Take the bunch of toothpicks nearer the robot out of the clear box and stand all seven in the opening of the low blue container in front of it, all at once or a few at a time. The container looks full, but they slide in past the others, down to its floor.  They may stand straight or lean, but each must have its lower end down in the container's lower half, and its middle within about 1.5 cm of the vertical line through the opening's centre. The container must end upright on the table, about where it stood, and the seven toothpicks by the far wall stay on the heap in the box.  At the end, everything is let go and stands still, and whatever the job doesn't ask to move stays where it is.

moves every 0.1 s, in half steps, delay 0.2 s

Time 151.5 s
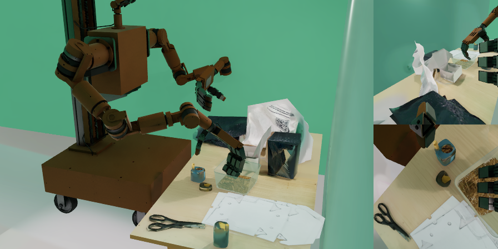C520 R522698668430570484434446553112e431645621 L550667813589536471482467407121e490651869

R495514493
R495514493
R496514495
R497510497
R495506498
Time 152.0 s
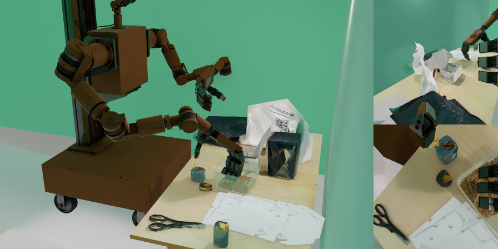C520 R521702667430570484434446553112e429647622 L550667813589536471482467407121e490651869

R491502499501502497500
R492502496
R492504496
R493502498
R493502498
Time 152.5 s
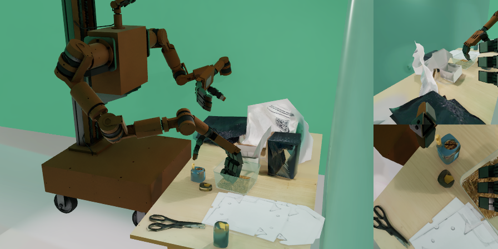C520 R520703666430570485434446553112e426648621 L550667813589536471482467407121e490651869

R494500496499500503500
R497500497
R495502498
R495500498
R495500498
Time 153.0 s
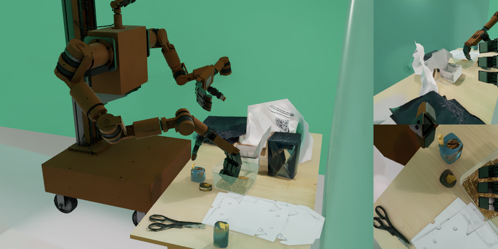C520 R518704666430570485435446553112e425648620 L550667813589536471482467407121e490651869

R496500499
R497500497
hold
R497502499
R496500499
